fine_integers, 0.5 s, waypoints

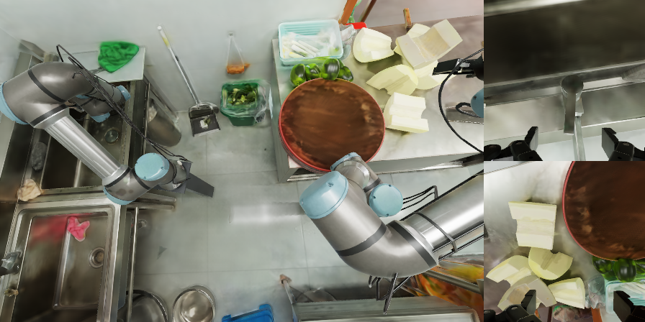R 374 -511 430, 50 -1 -87, 0 100 -1, 87. L 250 1160 100, -19 91 -37, -98 -15 15, 75. Camera -118 3 980, 24 11 -96, 16 -99 -7
37449,-51118,42997,-96,26177,-137,8722,24977,115981,9958,-15774,15065,12173,7502

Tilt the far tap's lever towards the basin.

37441,-51097,42993,-85,26173,-140,8760,23822,120050,8329,-15797,15087,12138,4147
